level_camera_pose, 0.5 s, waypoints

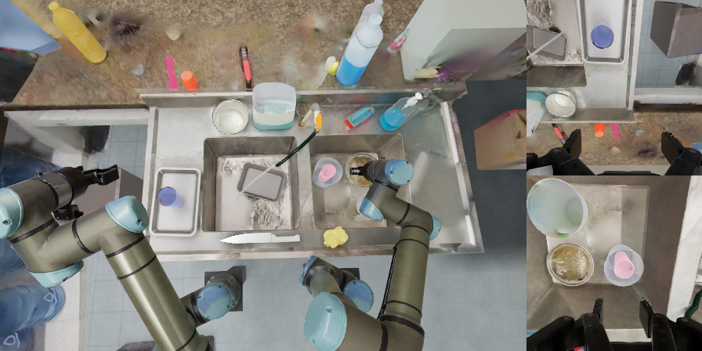R 384 1087 285, -4 96 27, -100 -3 -3, 44. L -441 735 198, -1 87 50, -100 0 -2, 88. Camera 1575, 0 97 24, 100 0 0
R596772321496596527400497497044 L390684299499587550400500498088

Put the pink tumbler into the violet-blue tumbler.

R595819337494600505400494497030 L356669294
